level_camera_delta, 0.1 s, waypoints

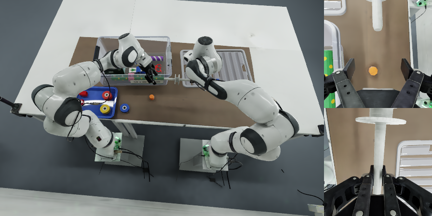R 208 920 593, -1 100 -1, 1 1 100, 17. L -30 933 605, 46 86 -22, -9 -20 -98, 81. Camera 1171, 1 92 39, 100 -1 0

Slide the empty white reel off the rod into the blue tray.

R500500500500500500484 L568447521465483468507
